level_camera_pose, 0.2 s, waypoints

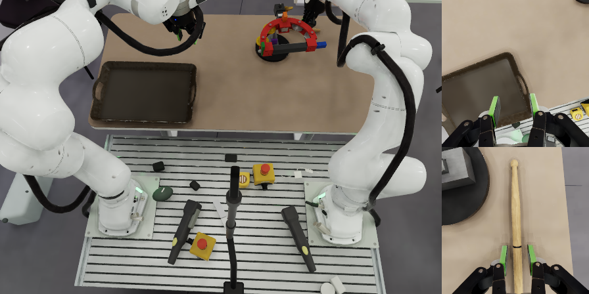R 350 1051 1049, -31 95 3, 10 0 99, 34. L -119 812 761, 5 99 16, 96 0 -30, 49. Camera 1073, -1 91 41, 100 1 0
R587763512469595503510500599034 L470703440505599516596500470049

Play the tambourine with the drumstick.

R587764512469595503510500599030
